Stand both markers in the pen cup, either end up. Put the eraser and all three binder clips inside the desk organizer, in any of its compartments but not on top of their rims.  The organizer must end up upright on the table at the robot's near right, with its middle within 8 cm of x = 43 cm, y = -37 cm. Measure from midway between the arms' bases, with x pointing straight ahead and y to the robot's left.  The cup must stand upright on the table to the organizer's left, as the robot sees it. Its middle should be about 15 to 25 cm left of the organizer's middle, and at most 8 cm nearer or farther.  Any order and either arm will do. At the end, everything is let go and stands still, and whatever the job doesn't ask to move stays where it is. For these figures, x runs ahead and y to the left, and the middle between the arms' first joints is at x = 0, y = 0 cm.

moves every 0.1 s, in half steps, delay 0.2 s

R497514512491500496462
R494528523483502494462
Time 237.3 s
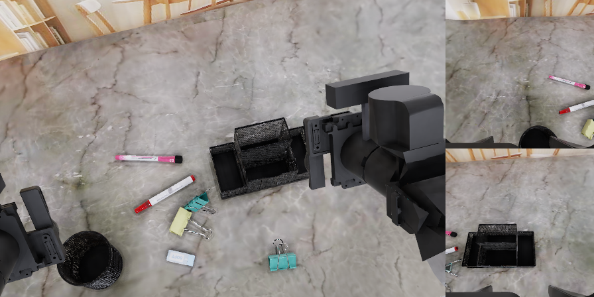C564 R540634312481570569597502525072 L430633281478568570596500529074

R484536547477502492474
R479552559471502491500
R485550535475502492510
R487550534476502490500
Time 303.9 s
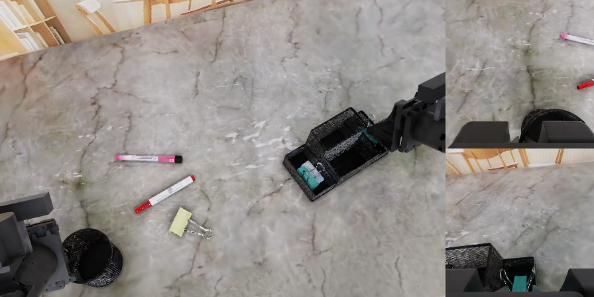C564 R576670345446548569583520552030 L431666278485581557597500525006

R500408502 L496504499498500500494
R497386497505502497500
R491384477499510496500 L498472501502500500494
R489394456492520492500 L499442504506500501494
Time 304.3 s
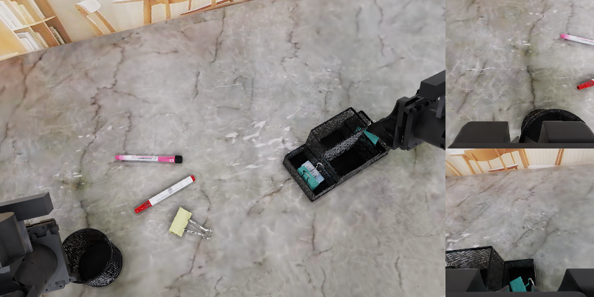C564 R576665345446548569583520551029 L431666278485581557597500525006

R489420448487522493500 L499430504508500502494
R486440432484528490540 L513426514506500501494
R488458416478532490540 L529430522504500501494
R491466407476534490533 L540440523498498500494
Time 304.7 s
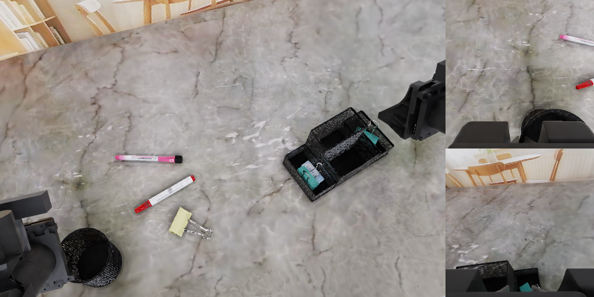C564 R575650342452548574587516546041 L431662278485581557597500525006

R493460405479536486512 L557446527
R496462402481536485500 L562454531497496497494
R495468398479536486500 L566460532497494497494
R498478396479536486500 L570464533497494497494
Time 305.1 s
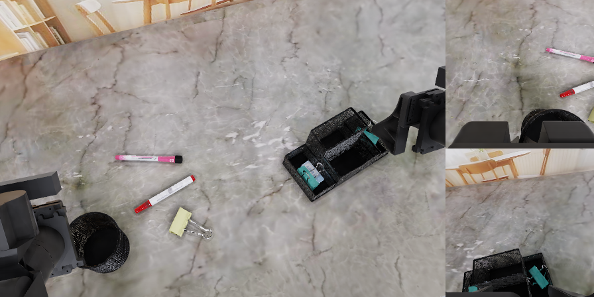C564 R572643330466555576594514532072 L439655284485580558597501523006

R502484397479536486500 L569464536497492497494
R500490397479536486500 L571466539499492498494
R503496416480530489500 L550472529499492498494
R505498425482528491500 L551476528499492498494
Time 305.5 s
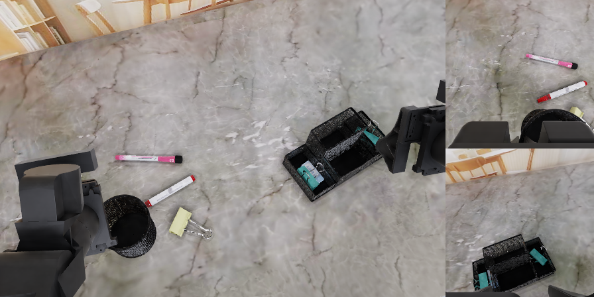C564 R570638318479560578598510518072 L451652291486580558598501522006

R508502430482528491500 L554478530499492498494
R507500425480528489500 L568476540499494498494
R504498435484524490500 L560478532
R508498446486522490500 L558480531500494498494
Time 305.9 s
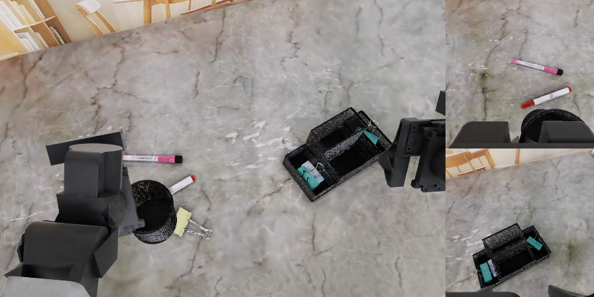C564 R570637311489564576599508507072 L461651297486581557597500523006

R513498458488520491500 L557484533500492500494
R513496464488520489500 L570486541500494500494
R512492468492516490500 L557486533
R512492470494512490500 L556490531
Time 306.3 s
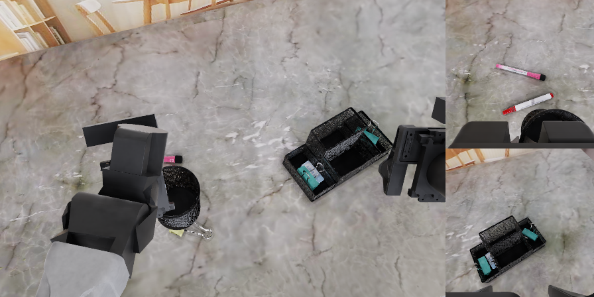C564 R570637308497567574600505500072 L471651303486580558597500523006

R513492474494512492500 L556492533498494500494
R511494474494510492500 L566496542
R508494475494508492500 L558496530
R506492475495506495500 L558502525
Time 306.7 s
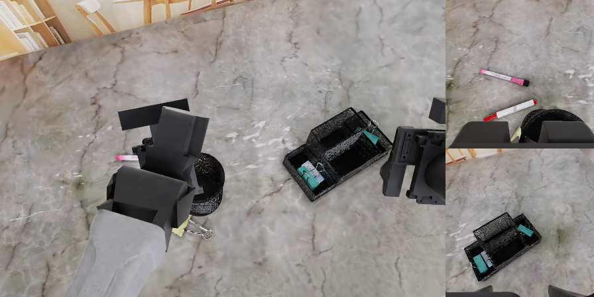C564 R571638307501569573600503496072 L481652310486580558597500524006

R506492477495506495500 L557506527
R506490477495506495500 L561506536
R506490477495504495500 L563514537502496499494
R505490479495504495500 L554514530
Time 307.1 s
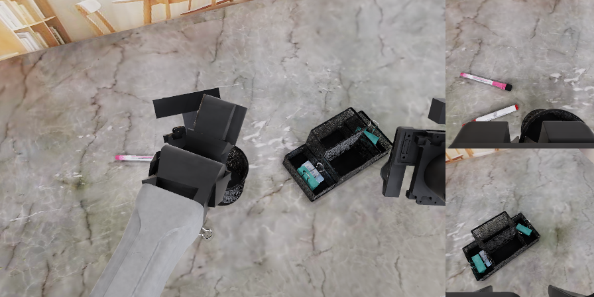C564 R571638307502569572600502495072 L491655315486580558597500524006

R504490478497504495500 L544512528503496497494
R505490479497504495500 L530500526505496497494
R505490479497504495500 L519502515
R505490481497504495500 L514504510502498499494
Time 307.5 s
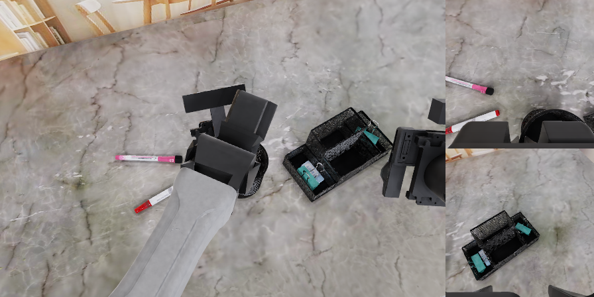C564 R571638307502569572600502495072 L498660319486581557597500524006

R505490481497504495500 L514508510
R505488481497504495500 L514514510
R505488481497504495500 L516516508500500498494
R505490479497504495500 L514520508
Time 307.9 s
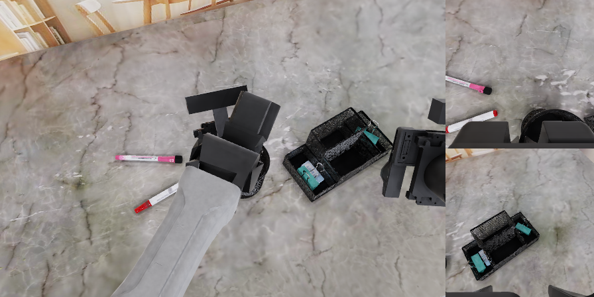C564 R571638307502569572600502495072 L498661319485581557597500525006

R505488481497504495500 L513518505
R505490481497504495500 L513520505
R505490479497504495500 L512522503500502498494
R505490479497504495500 L512518503
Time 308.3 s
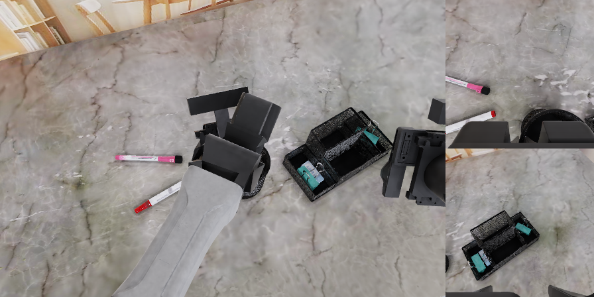C564 R571638307502569572600502494072 L499663319485581557597500525006

R505488481497504495500 L512514503
R505490481497504495500 L513506507
R505490481497504495500 L513504507
R505488481497504495500 L513504505
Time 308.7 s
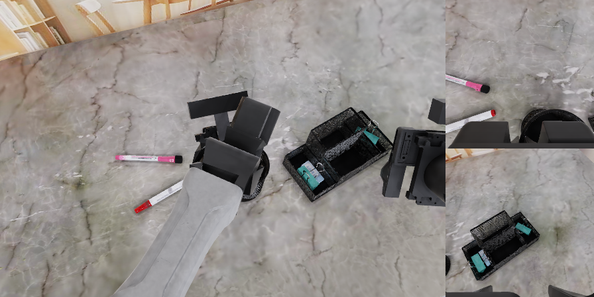C564 R571638307502569572600502494072 L499665319485581556597500525006

R505490481497504495500 L511504505
R505488481497504495500 L511504505
R505488479497504495500 L511504505
R505488479497504495500 L511504505
R505490481497504495500 L511504505
R505488481497504495500 L511504505
R505488481497504495500 L512504503
R505490479497504495500 L510504502
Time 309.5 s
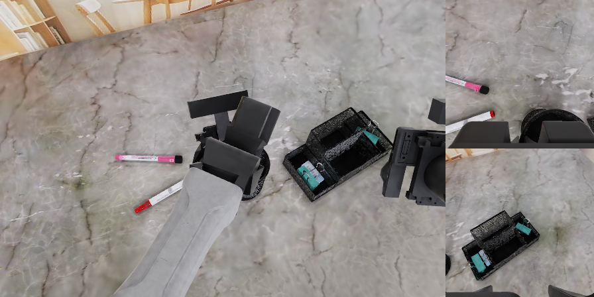C564 R571638307502569572600502494072 L499665319485581557597500525006

R505490481497504495500 L508500502
R505490481497504495500 L505498503
R505490479497504495500 L505498503
R505488479497504495500 L506498501
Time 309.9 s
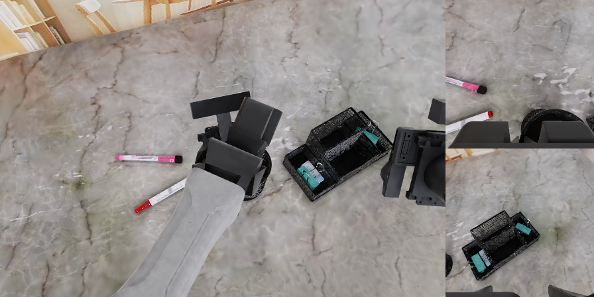C564 R571638307502569572600502494072 L500665320486581557597500525006

R505490479497504495500 L503498503
R505490481497504495500 L503498503
R505490481497504495500 L504498501
R505490481497504495500 L504498501
R505490481497504495500 L504498501
R505490479497504495500 L504498501
R503488482 L504498501
R502486486 L504498501
R502486490 L504498501
R502486492 L504498501
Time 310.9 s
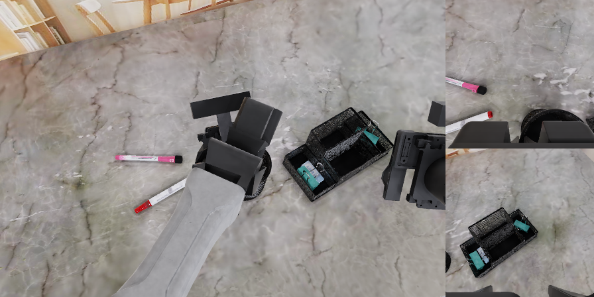C564 R571639305504571570600501493072 L500665320486581557597500525006

R501484494 L504498501
R501484494 L504498501
R501484494 L504498501
R501484494 L504498501
R501484494
R501484496
R500486498
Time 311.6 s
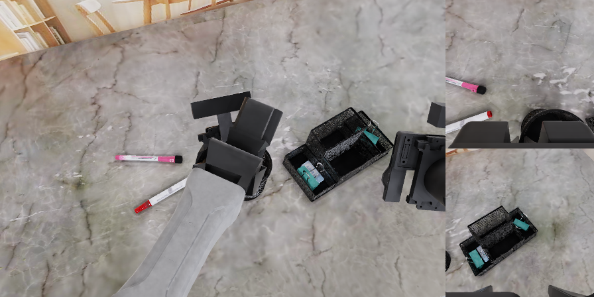C564 R571639305504571570600501493072 L500665319486581557597500524006

R500486498
R502486499
R502486499
R502486499
R502486499
R500486498
R502486499 L500498502500500500531
R502490500 L500498502500498500531
R502494500 L500498502500500500526
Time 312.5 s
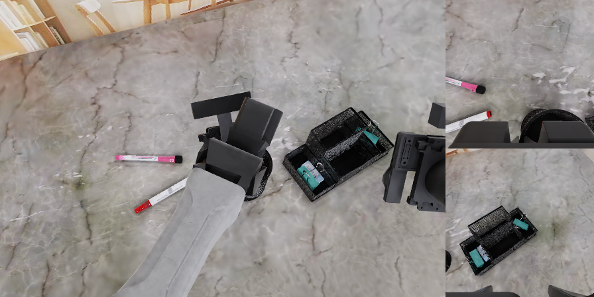C564 R572638304505571571600501493072 L500666319486581557597500524010

R502496500 L498500500500500502505
R502496500 L498464493502500500500
R500496500 L495426486504498499500
R500496500 L496400476
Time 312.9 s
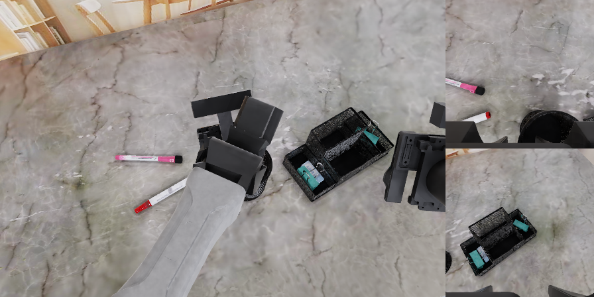C564 R572637304505571571600501493072 L500665320487581558597499524036

L490388460
L473412454491490504500
L456436454484482504500
L429454461483468502500
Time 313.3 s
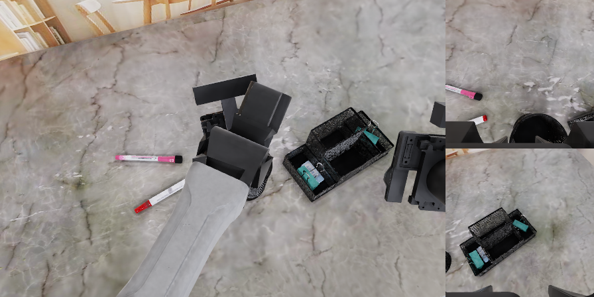C564 R572637304505570571600500492072 L503653322489578561597495525036

L411470467482458499500
L389496475478450496511
L378514485475446494511
L379532489475450494505
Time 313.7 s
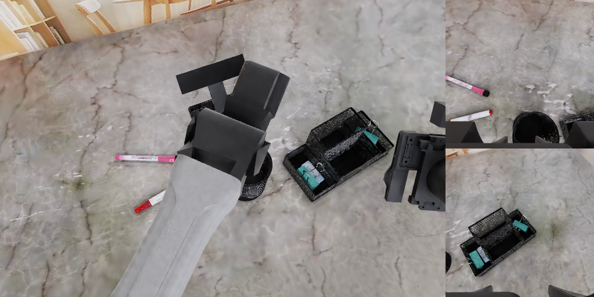C564 R572637304505570571600500493072 L497643321485580559592488538042

L388540492477454494500
L411536483479464495500
L421536488481466493500
L421534494484466492500
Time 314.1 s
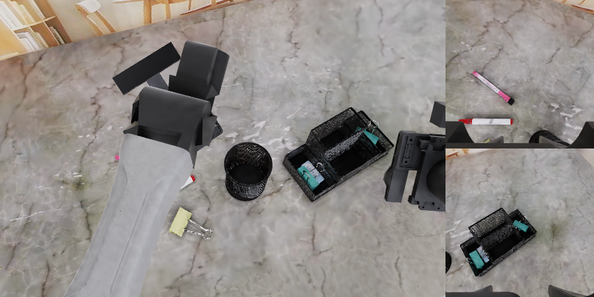C564 R572637304505570571600500493072 L480646324476584549579487561047

L422534497486468492500
L418544497485464494500
L416550497484462492500
L431546497486468492500
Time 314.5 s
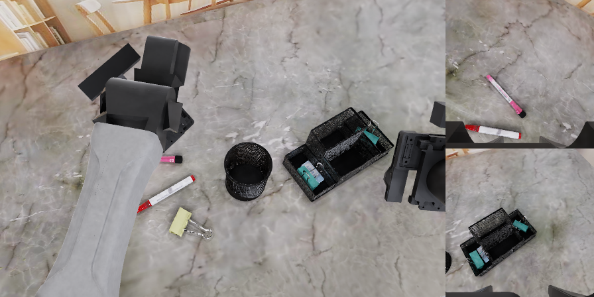C564 R572637304505570571600500493072 L469650327472586543567485573047

L437550494486466492500
L445548490486468492500
L457542489486472492500
L468540488487480495500
